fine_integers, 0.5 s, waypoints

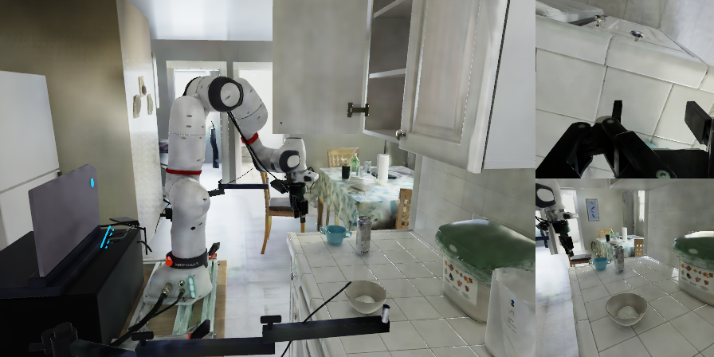R 432 277 136, 9 -2 -100, -20 98 -4, 59. Camera 130 -1042 646, 12 96 -24, 99 -12 0
43210,27717,13636,-3130,30413,-503,5921

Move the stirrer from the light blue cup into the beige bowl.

52895,28211,16039,-4539,31141,-91,5957
